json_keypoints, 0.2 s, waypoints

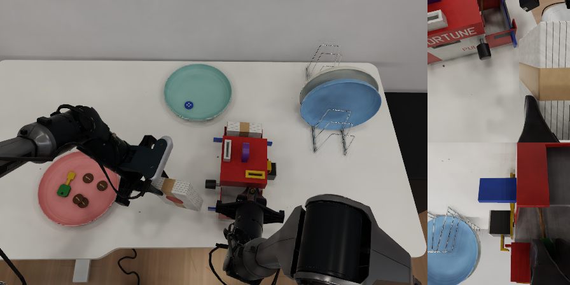R 240 -105 101, 78 -17 -61, 18 98 -5, 14. L 235 97 180, -15 -51 -85, -95 30 -1, 28. Camera -2 1 854, 44 -2 -90, -1 -100 2
{"right": {"points": [146.8, -84.0, 173.5, 236.8, -121.5, 101.5, 243.0, -88.2, 99.8]}, "left": {"points": [253.0, 158.2, 282.2, 212.0, 104.6, 180.1, 257.6, 90.2, 180.5]}}

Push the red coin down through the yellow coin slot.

{"right": {"points": [144.2, -86.6, 173.5, 235.3, -117.6, 101.2, 239.0, -97.9, 100.2]}, "left": {"points": [252.9, 158.2, 282.2, 217.3, 103.0, 180.1, 252.4, 91.9, 180.6]}}
